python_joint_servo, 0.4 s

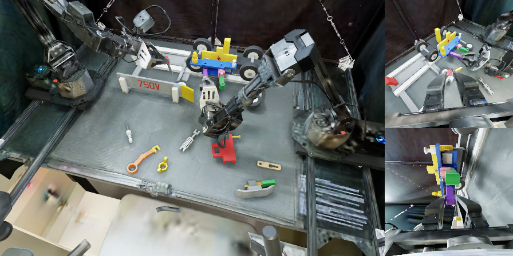R joints 19 37 21 -87 93 -122, 83 -40 99, 96 26 1, 2 -3 -100, 21. L joints -17 -14 41 68 51 -103, 48 95 200, 57 -62 -55, -71 -70 5, 13. Camera -563 -161 708, 57 15 -81, 25 -97 -1
right.servo_j([0.324, 0.651, 0.366, -1.518, 1.621, -2.132])
right.gripper.move(0.021)
left.servo_j([-0.294, -0.239, 0.711, 1.182, 0.891, -1.805])
left.gripper.move(0.013)

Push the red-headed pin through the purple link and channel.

right.servo_j([0.307, 0.625, 0.378, -1.527, 1.617, -2.144])
right.gripper.move(0.005)
left.servo_j([-0.289, -0.196, 0.717, 1.173, 0.893, -1.798])
left.gripper.move(0.000)
